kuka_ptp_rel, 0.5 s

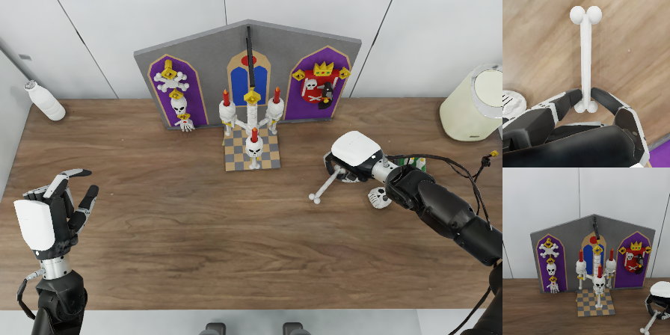R joints -46 -54 64 6 -24 -1 13, 490 -220 38, -1 0 -100, 68 74 -1, 10, tips -7 141 175, -4 170 170, -12 129 110, -34 125 105, -51 127 109. L joints 10 36 3 -29 30 9 21, 397 317 233, 75 -58 -31, 44 9 89, 25, tips 52 133 169, 48 180 163, 41 131 105, 62 128 97, 78 128 96. Camera 149 0 849, 41 0 -91, -1 -100 0

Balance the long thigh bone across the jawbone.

R: PTP_REL {A1 2.92, A2 -5.53, A3 -3.39, A4 -7.10, A5 2.97, A6 15.14, A7 3.07}
R: GRIP(0.0)
L: GRIP(31.6)
